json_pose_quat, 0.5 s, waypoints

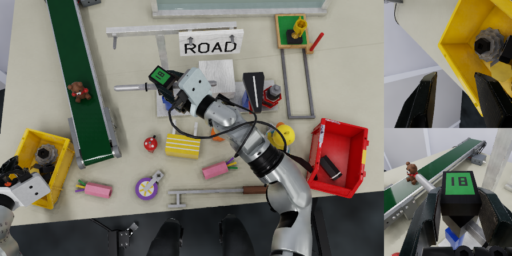R 430 67 196, 61 78 -14, 78 -62 0, 34. L 262 394 124, 80 6 -60, -57 -24 -78, 36. Camera 138 14 821, 28 0 -96, -2 -100 0
{"right": {"position": [0.430, 0.067, 0.196], "rotation": [0.285, -0.680, -0.329, -0.589], "gripper": 0.034}, "left": {"position": [0.262, 0.394, 0.124], "rotation": [0.297, -0.714, 0.539, -0.333], "gripper": 0.036}}

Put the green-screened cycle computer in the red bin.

{"right": {"position": [0.432, 0.062, 0.201], "rotation": [0.287, -0.681, -0.320, -0.593], "gripper": 0.023}, "left": {"position": [0.262, 0.393, 0.124], "rotation": [0.297, -0.714, 0.539, -0.334], "gripper": 0.037}}
